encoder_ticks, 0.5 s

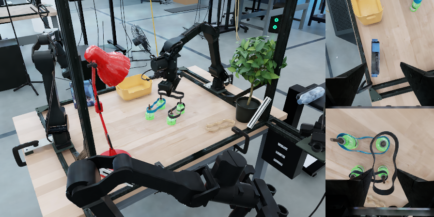R joints 2 108 86 -68 0 61, -10 -115 110, 0 -1 -100, 50 -87 0, 55. L joints 69 98 88 -76 22 82, 274 285 188, -9 -35 -93, -97 24 0, 79. Camera -1011 598 784, 71 -46 -53, -55 -83 -1
2067,3279,3022,1275,2043,2745,55,2828,3168,3044,1179,2294,2977,79

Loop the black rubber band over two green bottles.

2067,3279,3022,1275,2043,2745,44,2850,3194,3074,1163,2288,3014,80
